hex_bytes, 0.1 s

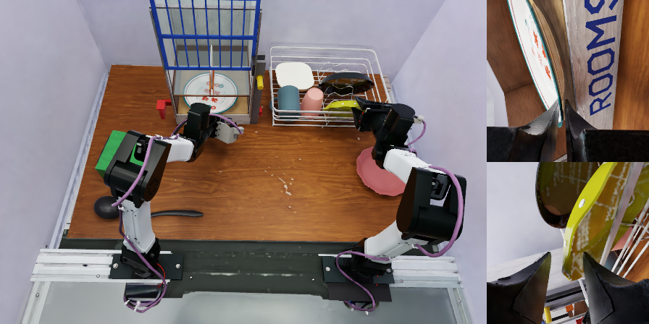R 398 754 636, 1 29 96, 0 96 -29, 36. L -99 859 669, 23 47 85, -13 88 -45, 5. Camera 934, 4 87 48, 100 -5 0

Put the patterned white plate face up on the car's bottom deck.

80080080080080080094A7FD7FF803800800800FFF
